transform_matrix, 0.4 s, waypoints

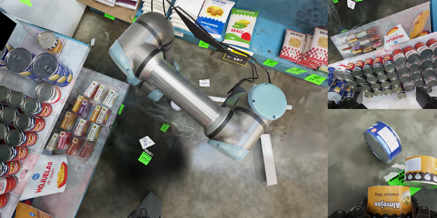R 463 -262 63, -6 -33 -94, -98 18 0, 66. L 373 367 918, 47 1 -88, -1 100 0, 88. Camera 153 -4 1340, 11 -13 -99, -77 -64 0
right matrix: -0.168 -0.984 -0.061 0.463 -0.925 0.178 -0.334 -0.262 0.340 0.000 -0.940 0.063; gripper: 0.066
left matrix: -0.880 -0.007 0.475 0.373 -0.005 1.000 0.006 0.367 -0.475 0.003 -0.880 0.918; gripper: 0.088

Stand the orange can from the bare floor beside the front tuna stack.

right matrix: -0.364 -0.927 0.094 0.549 -0.931 0.358 -0.071 -0.233 0.032 -0.114 -0.993 0.175; gripper: 0.026
